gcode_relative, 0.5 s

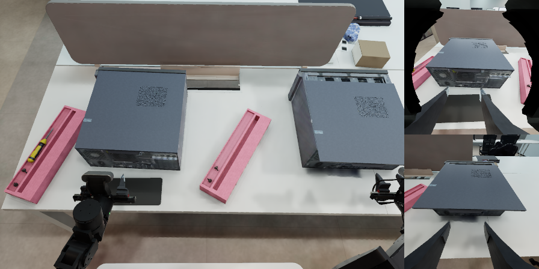R 303 -577 209, 91 -2 -42, -3 -100 -1, 60. L 299 263 214, 94 -5 -33, -5 -100 0, 59. Camera -4 -2 999, 50 -1 -86, 0 -100 1

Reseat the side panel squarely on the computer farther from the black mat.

T1 G91 G1 X28.8 Y-1.2 Z-48.5 A1.6 B28.5 C0.7 S60.2
T2 G91 G1 X0.0 Y0.0 Z0.0 A0.0 B0.0 C0.0 S59.4
